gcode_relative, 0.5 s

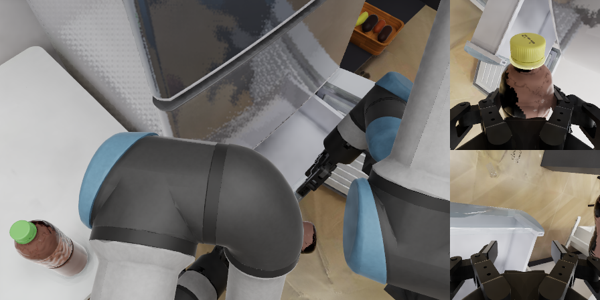R 296 -313 -58, 12 55 -83, -25 83 51, 71. L 305 -116 -29, 11 -88 -45, 43 -37 82, 61. Camera 187 59 757, 33 -33 -89, -71 -71 0

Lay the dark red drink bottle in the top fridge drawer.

T1 G91 G1 X-16.0 Y59.2 Z39.6 A15.5 B5.4 C11.0 S84.9
T2 G91 G1 X0.0 Y0.0 Z0.0 A0.0 B0.0 C0.0 S21.7
